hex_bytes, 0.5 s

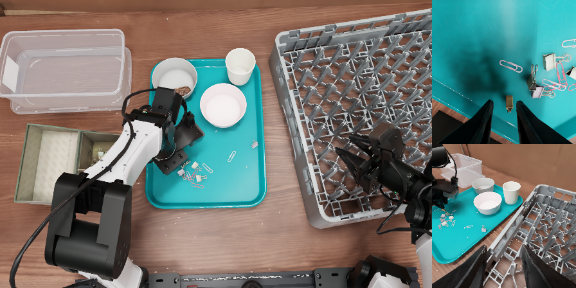R 260 702 219, -62 40 67, 74 2 67, 39. L -125 863 237, 0 100 3, 64 2 -77, 27. Camera 906, -1 95 30, 100 1 0

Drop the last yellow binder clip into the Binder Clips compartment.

80080080080080080092F7FB7FA85B7FD7FF7FAB92
